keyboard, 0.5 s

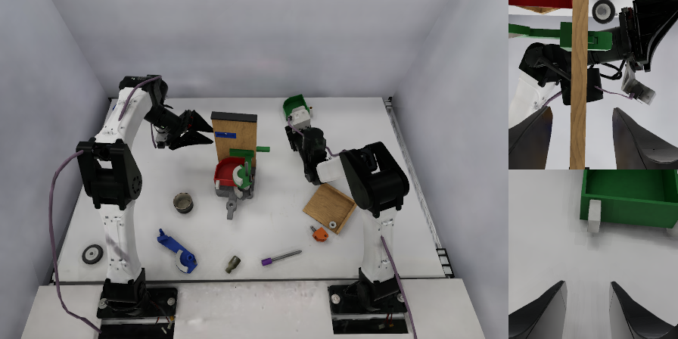R 155 795 654, -21 22 95, 93 -25 27, 28. L -126 669 528, 71 70 -7, 6 4 100, 40. Camera 852, 1 85 53, 100 -1 0

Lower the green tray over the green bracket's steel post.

R> a2 f11 w18 k1 e2 j1 L> x1
